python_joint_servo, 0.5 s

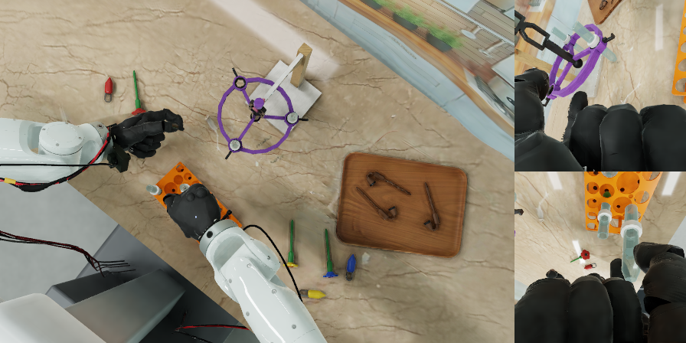R joints -11 -38 -19 -119 -32 -9 6, 294 18 174, -27 23 -93, -54 -84 -5, 13, tips -23 -120 186, -7 -146 194, -24 -119 109, -11 -114 98, 0 -120 88. L joints 57 -20 -15 -119 -94 0 31, 421 135 164, 58 -80 14, 27 3 -96, 30, tips -44 132 201, -34 165 195, -32 128 106, -16 126 95, -5 130 83. Camera 352 -123 1292, 9 6 -99, 61 -79 0
right.servo_j([-0.192, -0.669, -0.334, -2.081, -0.558, -0.159, 0.112])
right.gripper.move(0.013)
right.move_thumb(-0.023, -0.120, 0.186)
right.move_index(-0.007, -0.146, 0.194)
right.move_middle(-0.024, -0.119, 0.109)
right.move_ring(-0.011, -0.114, 0.098)
right.move_little(0.000, -0.120, 0.088)
left.servo_j([0.996, -0.352, -0.266, -2.079, -1.636, 0.000, 0.540])
left.gripper.move(0.030)
left.move_thumb(-0.044, 0.132, 0.201)
left.move_index(-0.034, 0.165, 0.195)
left.move_middle(-0.032, 0.128, 0.106)
left.move_ring(-0.016, 0.126, 0.095)
left.move_little(-0.005, 0.130, 0.083)

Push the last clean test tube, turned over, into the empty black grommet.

right.servo_j([-0.283, -0.594, -0.324, -2.053, -0.483, -0.165, -0.077])
right.gripper.move(0.000)
left.servo_j([1.088, -0.188, -0.200, -2.228, -1.378, -0.210, 0.470])
left.gripper.move(0.032)
left.move_index(-0.034, 0.164, 0.195)
